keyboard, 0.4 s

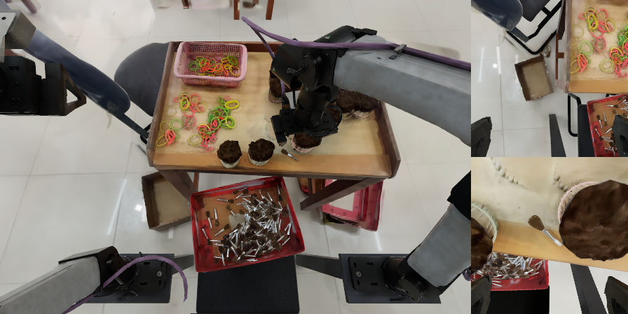R 156 481 249, 6 100 -7, 99 -4 17, 83. L -296 280 217, 2 89 45, 100 -2 0, 90. Camera 578, 0 92 38, 100 0 0

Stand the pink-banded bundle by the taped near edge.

R> d19 f5 w14
